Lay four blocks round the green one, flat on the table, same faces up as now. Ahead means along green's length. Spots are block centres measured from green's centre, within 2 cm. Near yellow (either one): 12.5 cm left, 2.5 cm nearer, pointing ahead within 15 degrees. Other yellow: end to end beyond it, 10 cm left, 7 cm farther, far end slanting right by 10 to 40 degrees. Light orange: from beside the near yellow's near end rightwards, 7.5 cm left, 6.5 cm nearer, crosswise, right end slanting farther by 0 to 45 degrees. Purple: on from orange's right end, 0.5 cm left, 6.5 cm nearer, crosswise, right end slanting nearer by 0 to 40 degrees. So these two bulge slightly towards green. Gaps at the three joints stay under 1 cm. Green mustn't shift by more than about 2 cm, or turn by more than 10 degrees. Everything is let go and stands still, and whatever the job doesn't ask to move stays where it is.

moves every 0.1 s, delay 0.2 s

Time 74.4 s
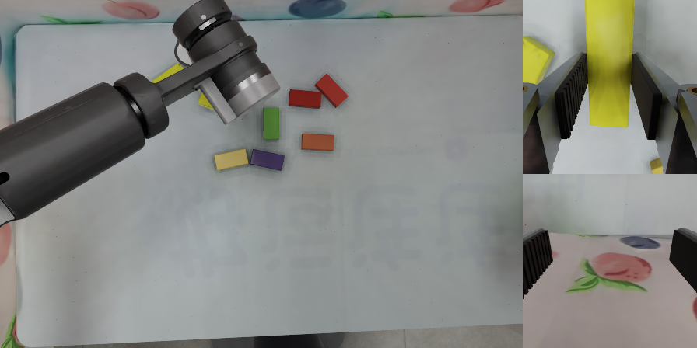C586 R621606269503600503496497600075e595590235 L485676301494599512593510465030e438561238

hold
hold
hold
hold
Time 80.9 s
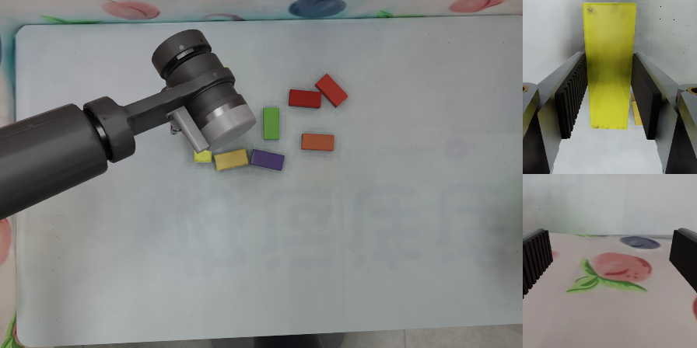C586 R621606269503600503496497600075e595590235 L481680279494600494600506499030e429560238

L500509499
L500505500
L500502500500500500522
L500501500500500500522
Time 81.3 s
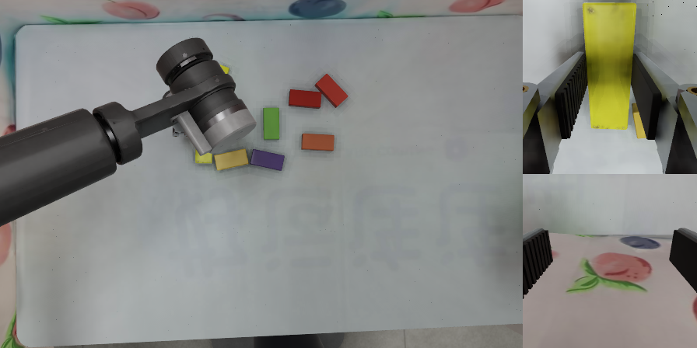C586 R621606269503600503496497600075e595590235 L481683278494600493600506499030e430562238

L500501500500500500518
L500500500500500500506
hold
hold
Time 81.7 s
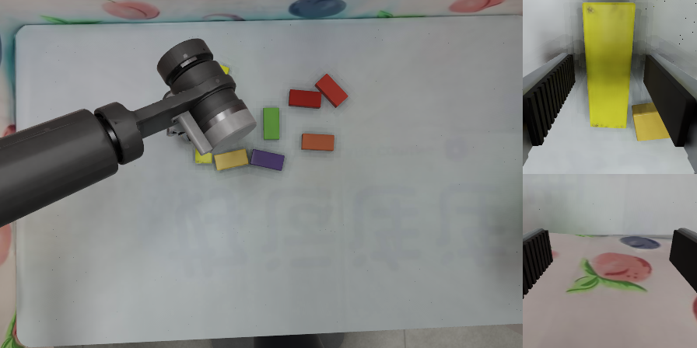C586 R621606269503600503496497600075e595590235 L481684278494600493600506499049e430562238

L500492501
L501484503
L503473504
L505466502
L513456501502500498525
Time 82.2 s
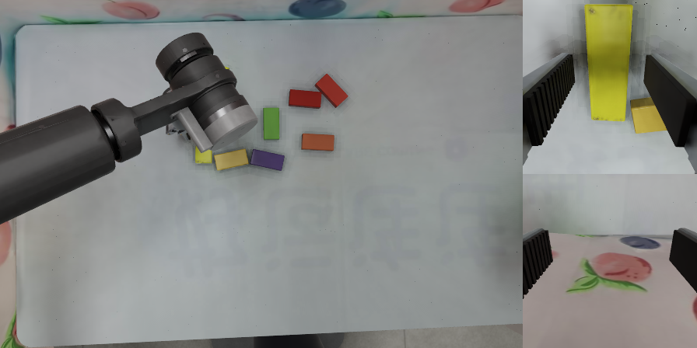C586 R621606269503600503496497600075e595590235 L481678279494600493600506499049e429558238

L521451501503500497525
L526452502503501497519
L530457504504501497506
L524470503503500497500
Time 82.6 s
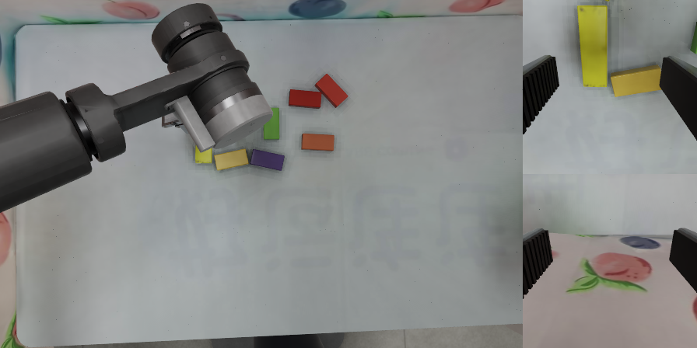C586 R621606269503600503496497600075e595590235 L488660279497600496600503500072e429549238

L517480502
L508491501
L503497500
hold
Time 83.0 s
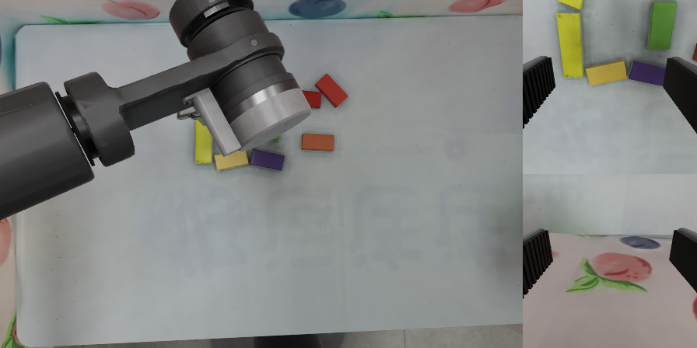C586 R621606269503600503496497600075e595590235 L496651280499600498600501499072e432543238

hold
hold
hold
hold
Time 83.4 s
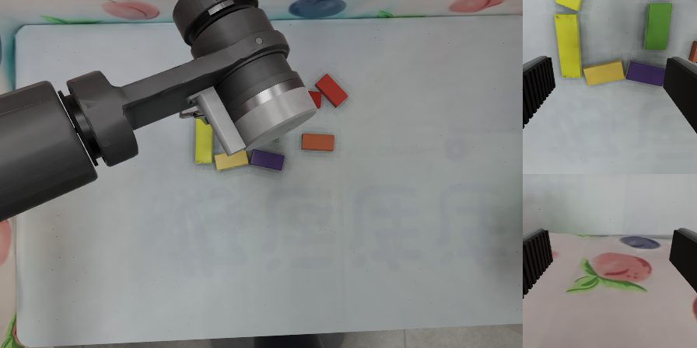C586 R621606269503600503496497600075e595590235 L496651280500600499600500499072e432543238

hold
hold
hold
hold
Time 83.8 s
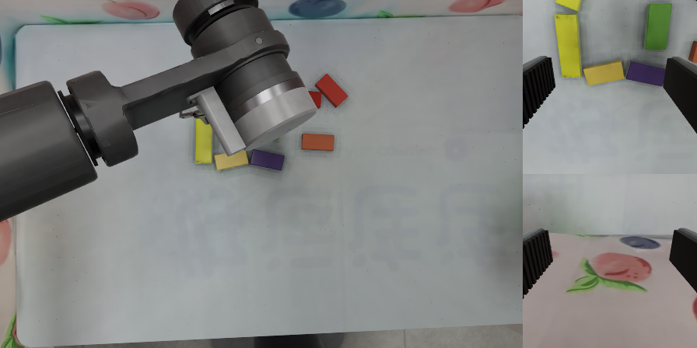C586 R621606269503600503496497600075e595590235 L496651280499600499600500499072e432543238

hold
hold
hold
hold
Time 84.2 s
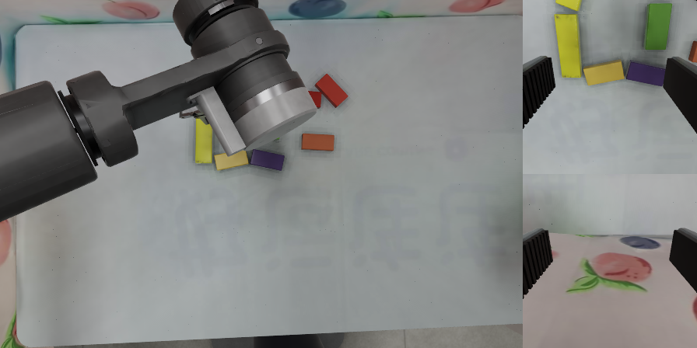C586 R621606269503600503496497600075e595590235 L496651280499600499600500499072e432543238

done
